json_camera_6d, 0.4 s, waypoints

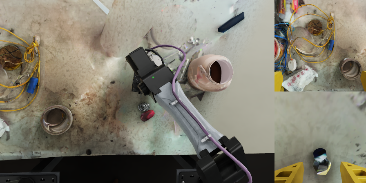R 29 -21 841, -8 2 100, 98 16 8, 41. L -385 27 522, -5 -46 89, 100 3 7, 93. Camera 860, 8 -2 -100
{"right": {"position": [0.029, -0.021, 0.841], "rotation": [0.160, -0.986, 0.034, 0.983, 0.162, 0.080], "gripper": 0.041}, "left": {"position": [-0.385, 0.027, 0.522], "rotation": [0.057, -0.887, -0.458, 0.997, 0.029, 0.066], "gripper": 0.093}}

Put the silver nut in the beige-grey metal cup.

{"right": {"position": [0.029, -0.019, 0.852], "rotation": [0.171, -0.984, 0.043, 0.982, 0.174, 0.073], "gripper": 0.042}, "left": {"position": [-0.385, 0.027, 0.522], "rotation": [0.057, -0.887, -0.458, 0.997, 0.030, 0.066], "gripper": 0.093}}
